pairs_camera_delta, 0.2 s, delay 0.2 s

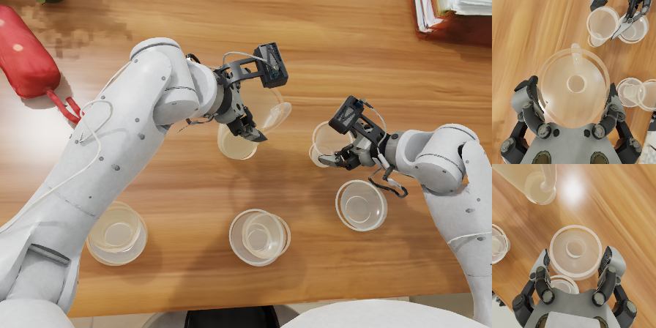R 187 -47 868, -63 -15 77, 59 -73 34, 97. L 13 -102 762, 51 4 86, 32 92 -23, 110. Camera 864, 18 -29 -94

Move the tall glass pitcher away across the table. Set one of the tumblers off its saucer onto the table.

R: position x=-2 y=-2 z=+4 rotation rx=+0.3 ry=-0.3 rz=+0.1 grip=-37 | L: position x=+6 y=-4 z=-8 rotation rx=+0.6 ry=+1.4 rz=+0.0 grip=-42
